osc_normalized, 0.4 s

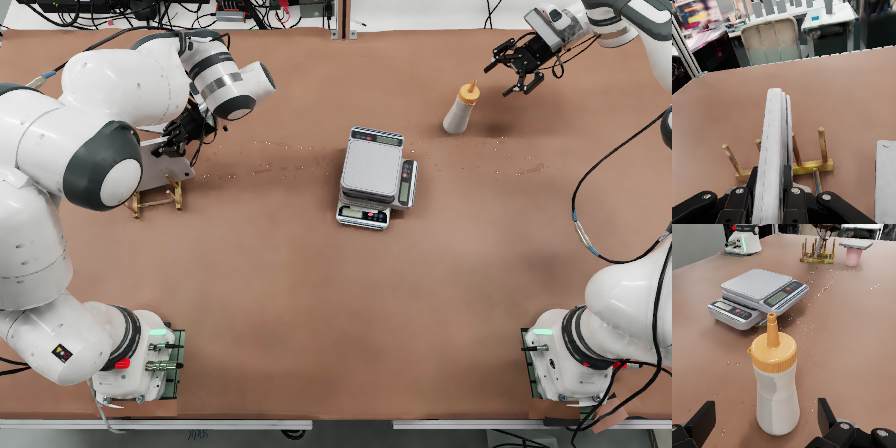R 659 -397 152, -37 76 -53, 90 44 0, 84. L 455 487 152, -27 86 -44, 96 18 -22, 21. Camera -90 33 1036, 36 0 -93, 0 -100 0

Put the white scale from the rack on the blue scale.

[0.000, 0.000, 0.000, 0.000, 0.000, 0.000, -0.99, 0.031, 0.001, 0.295, 0.000, 0.000, 0.000, 0.99]
